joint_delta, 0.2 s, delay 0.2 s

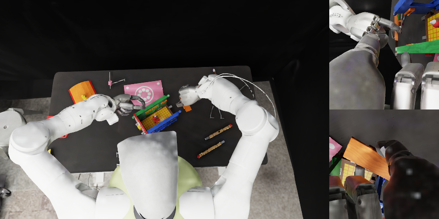R joints 108 -28 -55 71 -130 -48 33, 492 -155 108, 31 11 -94, 16 -99 -6, 32, tips -42 -72 200, -39 -112 199, -20 -74 103, 1 -77 96, 20 -84 87. L joints 108 -46 -44 95 -2 9 -5, 440 59 186, -28 -90 -32, 64 7 -76, 34, tips -47 71 200, -44 114 200, -20 74 102, 0 76 96, 18 82 86. Camera 58 -20 1217, 33 -2 -94, -3 -100 1

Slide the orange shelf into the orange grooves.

R504557466479493466475468t500500500m500500500 L500500500500500500500502t500500500i500500500m500500500
